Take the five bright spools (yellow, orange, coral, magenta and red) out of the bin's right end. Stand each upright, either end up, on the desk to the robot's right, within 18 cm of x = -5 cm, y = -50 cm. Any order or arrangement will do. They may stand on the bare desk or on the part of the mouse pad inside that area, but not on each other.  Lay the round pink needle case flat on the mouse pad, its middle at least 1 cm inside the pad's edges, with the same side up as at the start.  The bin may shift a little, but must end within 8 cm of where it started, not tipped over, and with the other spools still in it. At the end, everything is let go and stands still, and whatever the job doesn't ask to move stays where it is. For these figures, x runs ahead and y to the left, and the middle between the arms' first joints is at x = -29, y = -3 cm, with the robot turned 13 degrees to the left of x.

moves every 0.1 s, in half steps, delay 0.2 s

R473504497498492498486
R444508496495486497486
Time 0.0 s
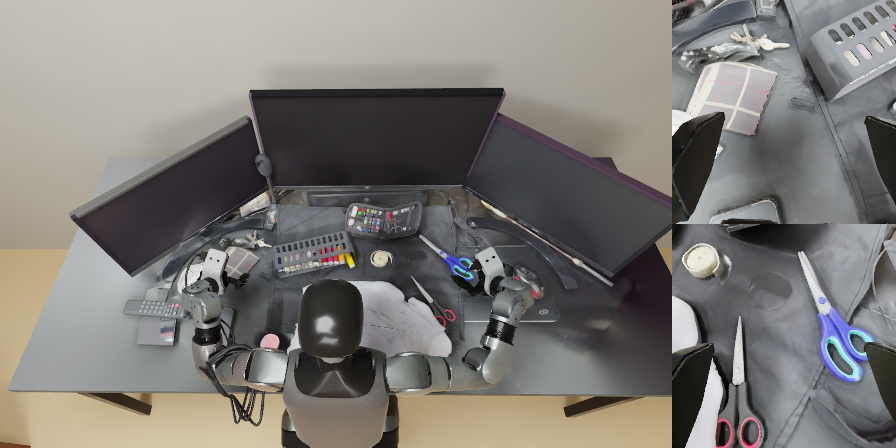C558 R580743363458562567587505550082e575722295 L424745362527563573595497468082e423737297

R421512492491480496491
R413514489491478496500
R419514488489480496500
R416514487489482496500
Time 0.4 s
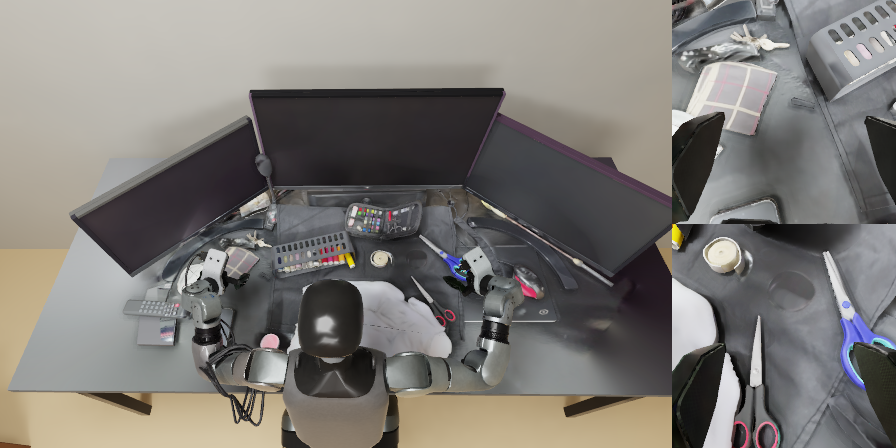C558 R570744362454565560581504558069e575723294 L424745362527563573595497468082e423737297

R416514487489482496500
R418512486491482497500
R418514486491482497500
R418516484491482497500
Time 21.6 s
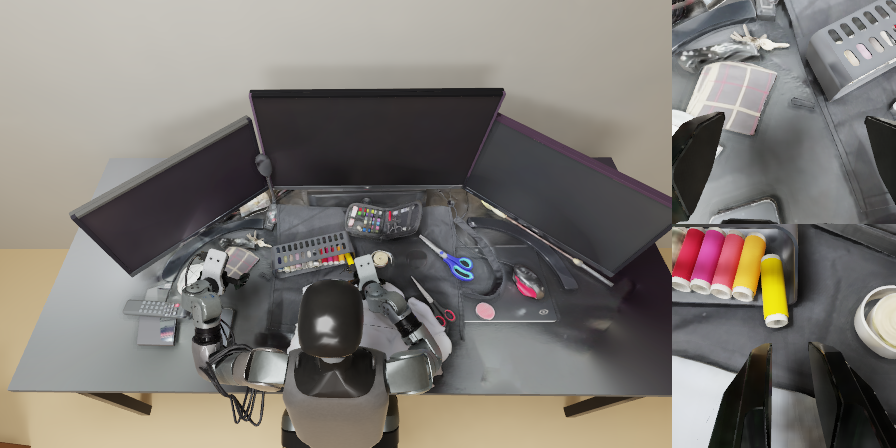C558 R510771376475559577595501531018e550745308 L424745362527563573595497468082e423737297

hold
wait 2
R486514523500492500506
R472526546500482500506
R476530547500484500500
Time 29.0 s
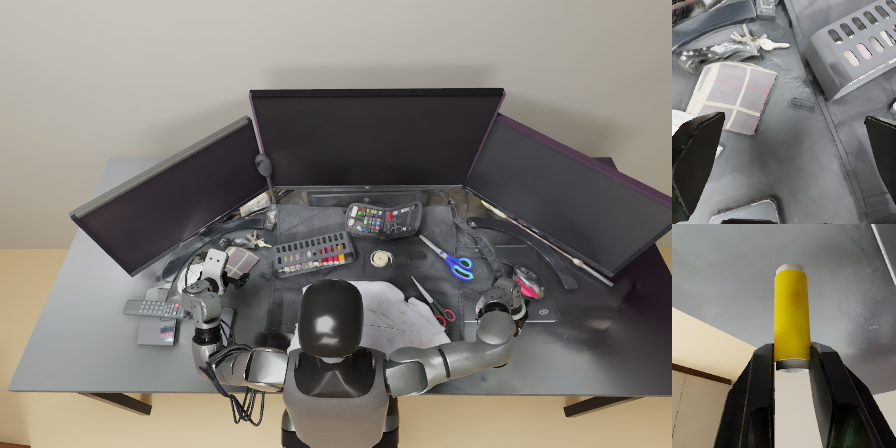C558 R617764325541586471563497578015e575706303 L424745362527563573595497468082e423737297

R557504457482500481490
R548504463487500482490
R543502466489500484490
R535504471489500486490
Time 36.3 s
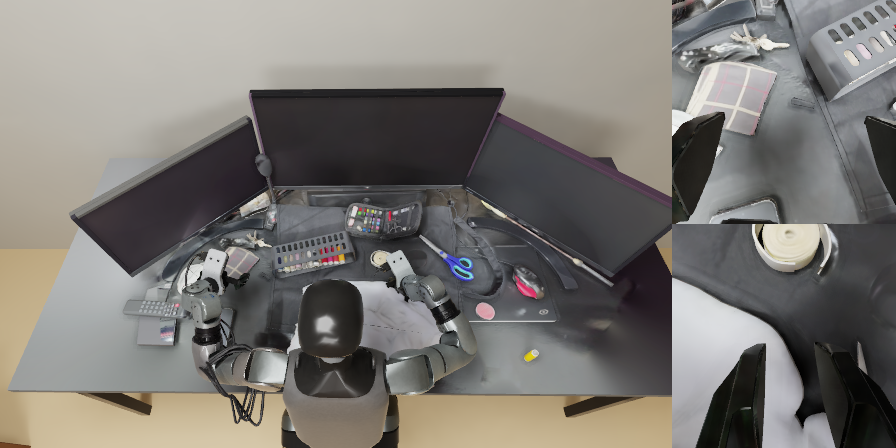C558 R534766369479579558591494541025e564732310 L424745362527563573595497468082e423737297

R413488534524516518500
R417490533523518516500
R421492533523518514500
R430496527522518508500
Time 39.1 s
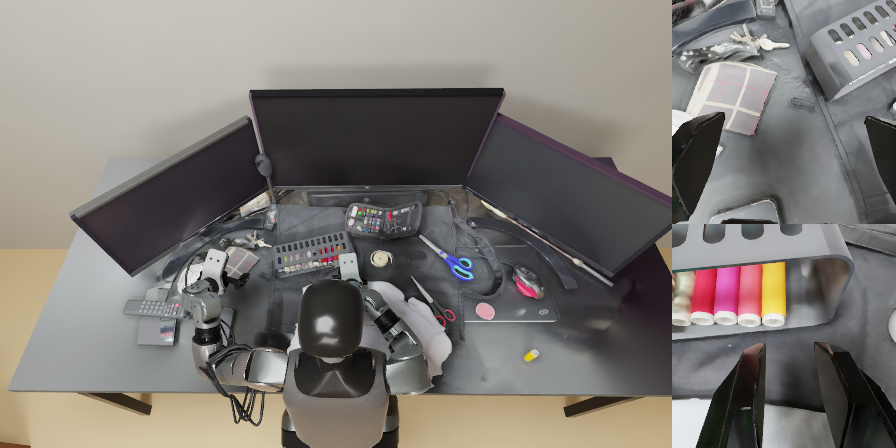C558 R501771378489558581599499514025e538746313 L424745362527563573595497468082e423737297

R493508528
R486516555
R488524559
R500530543
R503530530
R506526521
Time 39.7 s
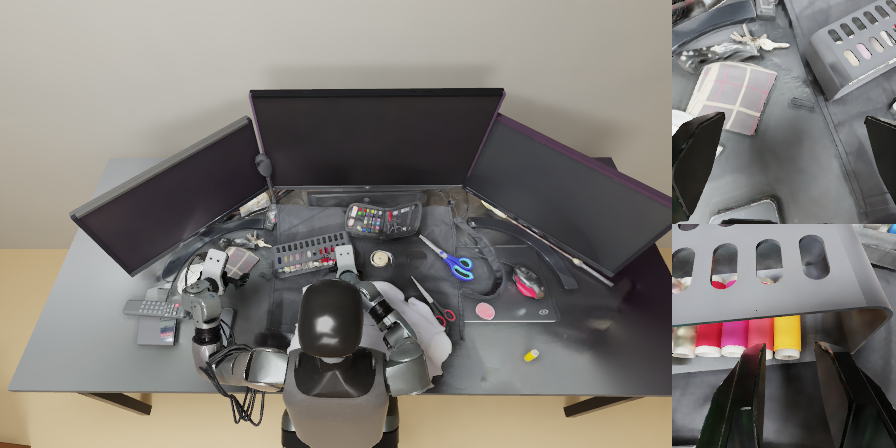C558 R498774387488559580599501515025e535743317 L424745362527563573595497468082e423737297

R509524515
R510524510
R510530508
R505522505
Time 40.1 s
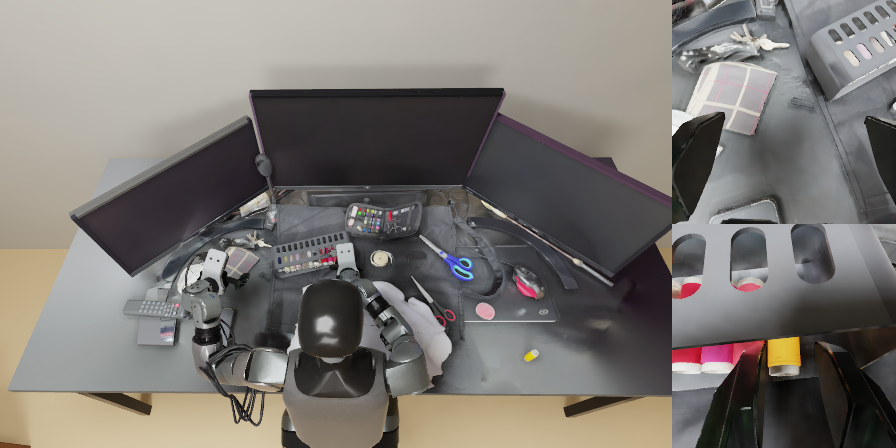C558 R499777390488558580599501514025e533742319 L424745362527563573595497468082e423737297

R502512502
R503512495499500496476
R503510495497500496476
R505510495497502496485
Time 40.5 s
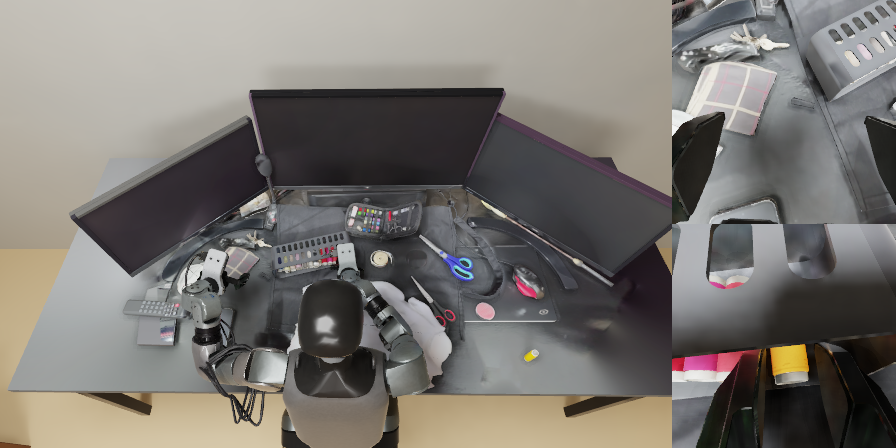C558 R499779391488557581599501514016e532742319 L424745362527563573595497468082e423737297

R505510495497500496485
R503510495498500498485
R503504485
R507498472
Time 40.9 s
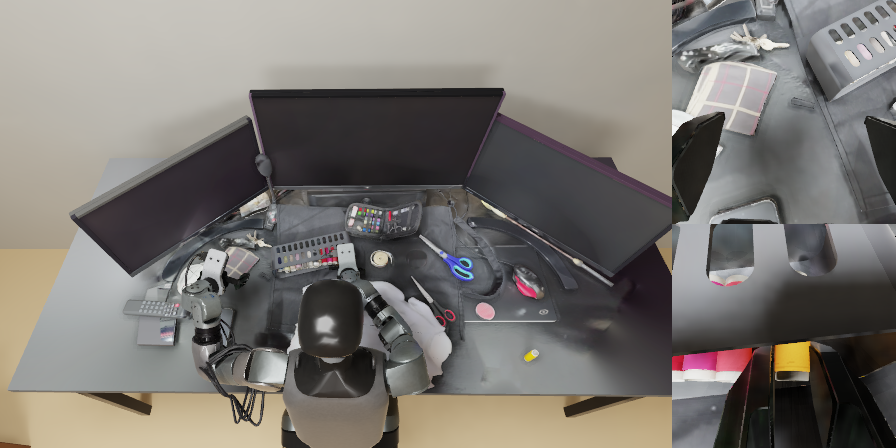C558 R499779391488557581599501514015e533743318 L424745362527563573595497468082e423737297

R509494448
R509488439
R504482442
R498476456
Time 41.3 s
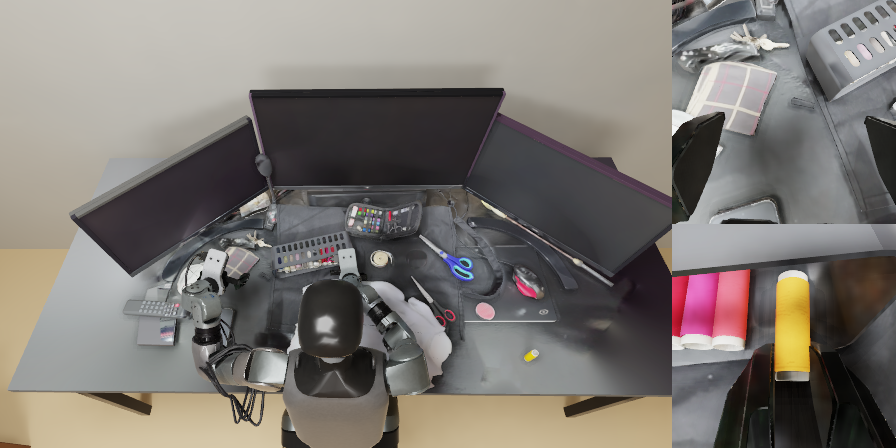C558 R501780383490559580599499513015e536745315 L424745362527563573595497468082e423737297

R496474478507500503490
R499460472
R501446461
R501454469
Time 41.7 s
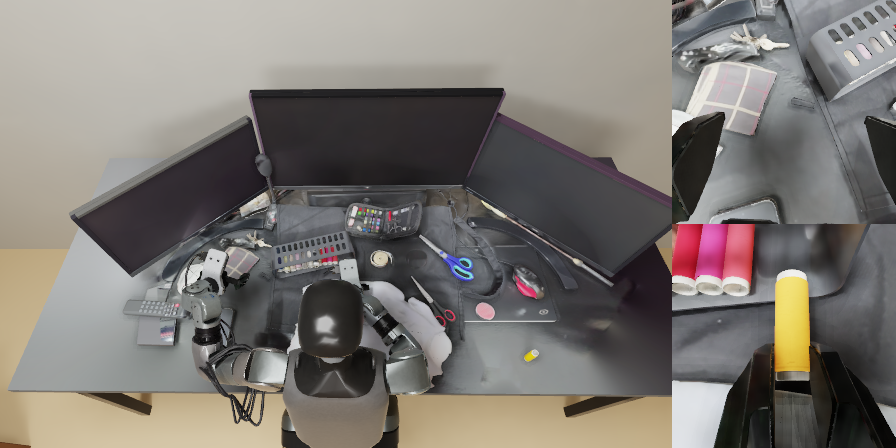C558 R502778376490559580599498514015e539748309 L424745362527563573595497468082e423737297

R498468490
R500484502
R501490504
R501490504
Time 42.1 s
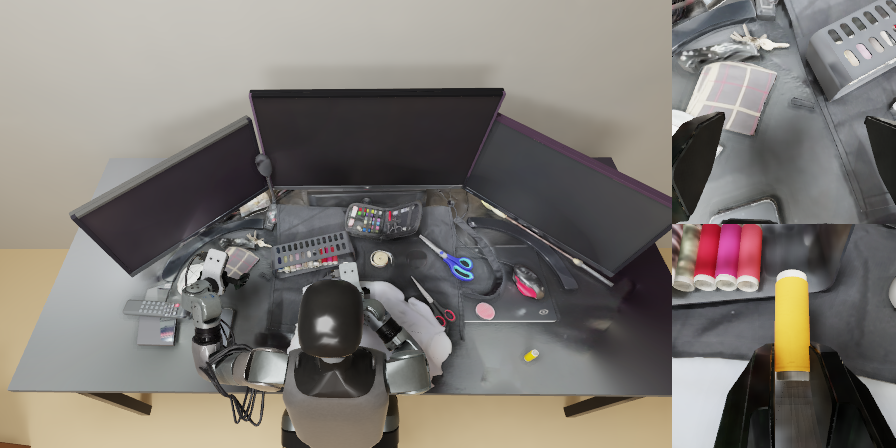C558 R502773372489559580599498514015e540749307 L424745362527563573595497468082e423737297

R501490504
R501490504
R500494502
hold
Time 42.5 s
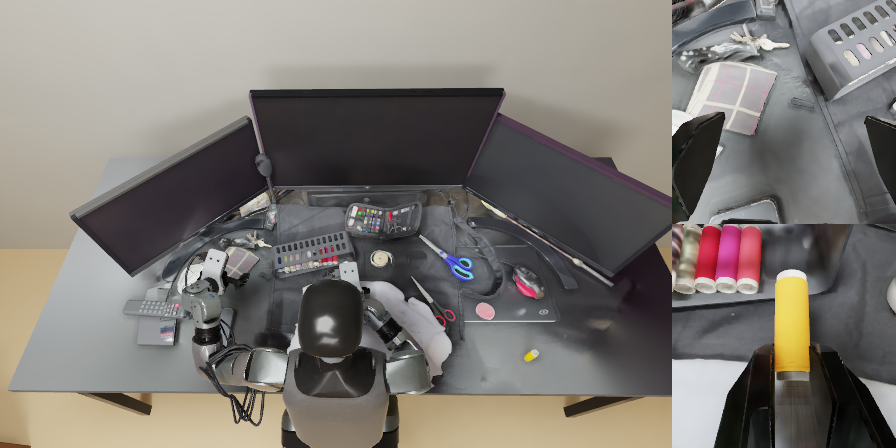C558 R502772372489558581599499514015e540749307 L424745362527563573595497468082e423737297

hold
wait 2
R524488500495490497490
R548476497493482493490
R568470494488476490490
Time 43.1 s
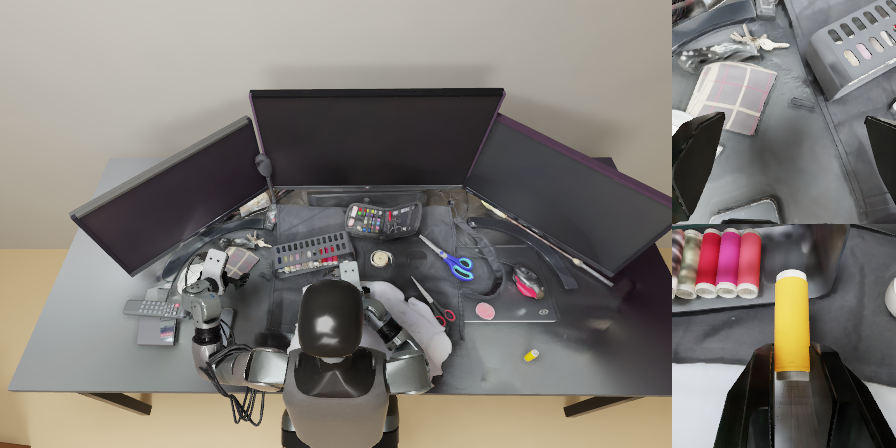C558 R503772372489558581599499514016e543748308 L424745362527563573595497468082e423737297

R565470490486472490490
R565474490486474490490
R567480488483476487490
R571484487483478487490
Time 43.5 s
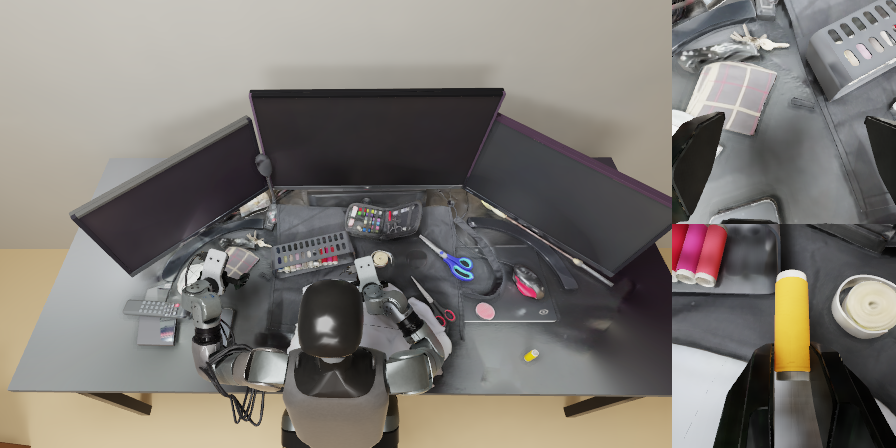C558 R516767372483564575596492528016e554742309 L424745362527563573595497468082e423737297

R573486489483482485490
R575490486483484483490
R576492484480486481490
R581496485480490479490
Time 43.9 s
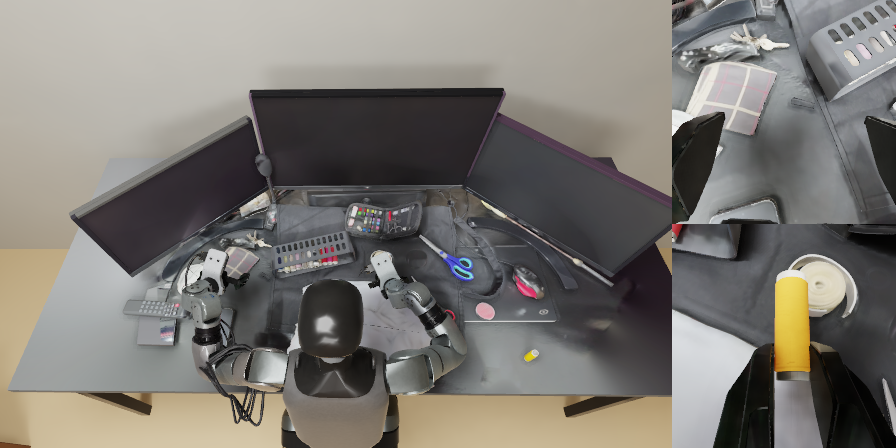C558 R528764369480573566590487542016e564733310 L424745362527563573595497468082e423737297

R583494485480492479490
R584496483480492477490
R584496483479494475490
R584498481479496475490
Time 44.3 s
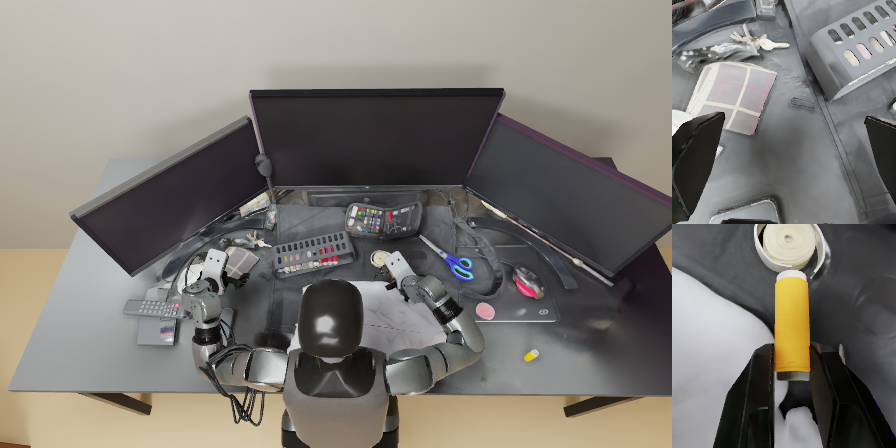C558 R541763365485583554584482551016e570723309 L424745362527563573595497468082e423737297

R588496480479496475490
R588496480481498475490
R586494482483498475490
R588494480481498475490
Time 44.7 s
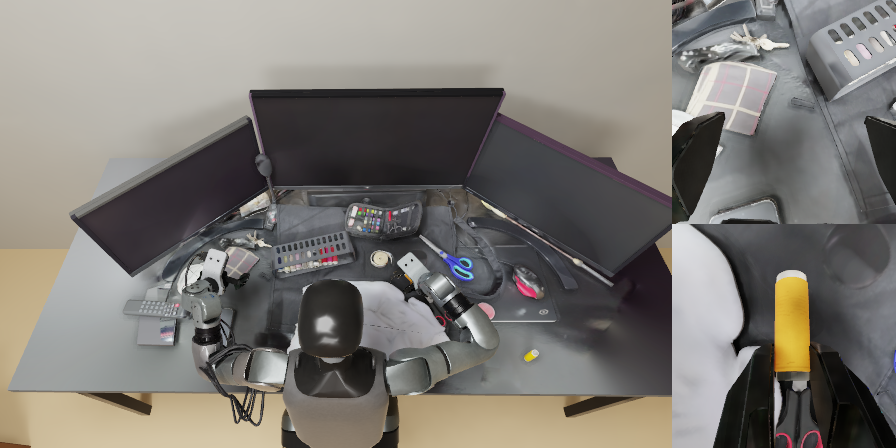C558 R554763361495590543578476558016e573713308 L424745362527563573595497468082e423737297

R590490480483498475490
R591490477481498475490
R593488477481498475490
R592486479481500475490
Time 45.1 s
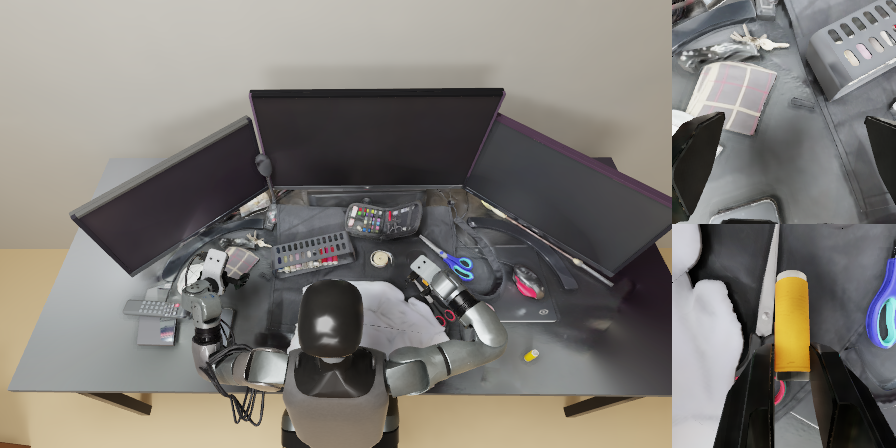C558 R566762357505595532572474565016e574706306 L424745362527563573595497468082e423737297

R595486477481500473490
R597484474479498473490
R597482472481498475490
R596484470479498475490
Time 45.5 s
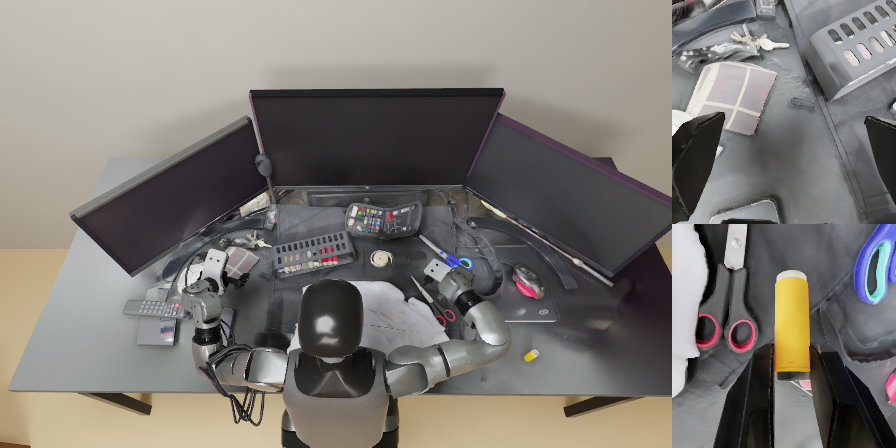C558 R579761353516597520566474571016e575702305 L424745362527563573595497468082e423737297

R596488468477496474490
R591488473479496475490
R592490469479496473490
R596492466477496472490
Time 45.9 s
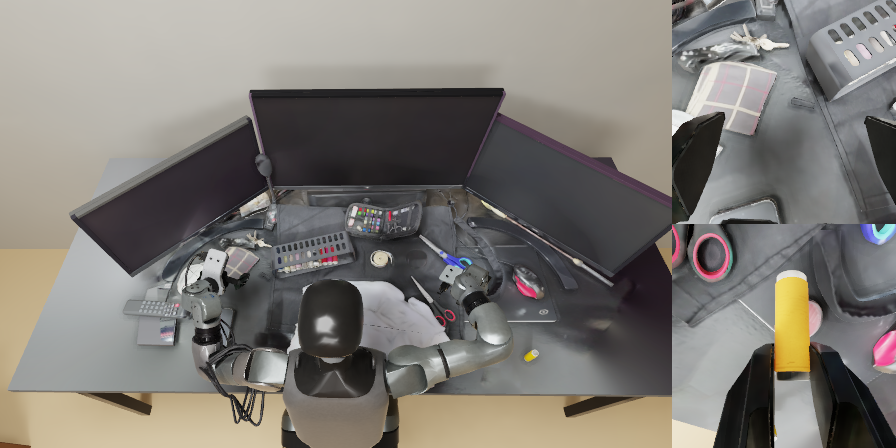C558 R591760348527596508558478578016e575701304 L424745362527563573595497468082e423737297

R582492471479498475490
R583498467477498476490
R585504462475496474490
R575502466479496475490
